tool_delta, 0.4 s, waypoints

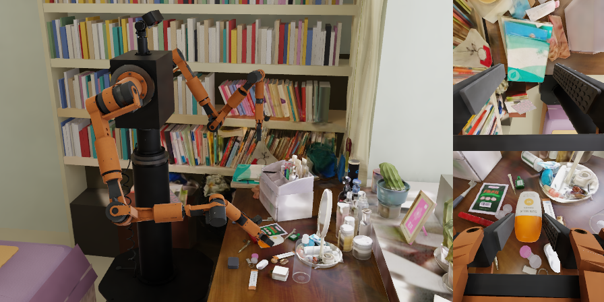R 152 897 1475, 57 71 41, 54 5 -84, 45. L 167 720 2161, 2 100 0, -11 0 -99, 73. Camera 964, 0 34 94, 100 0 0

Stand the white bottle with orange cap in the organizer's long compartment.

R590426462516489561455
